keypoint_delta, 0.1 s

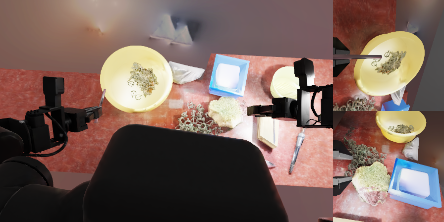R 268 733 235, -56 81 19, 83 56 5, 29. L -220 763 246, 46 75 48, 89 -39 -25, 9. Camera 900, 0 95 31, 100 0 0

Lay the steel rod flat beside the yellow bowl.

R522499508544539486563520478 L481516510441528508453513501
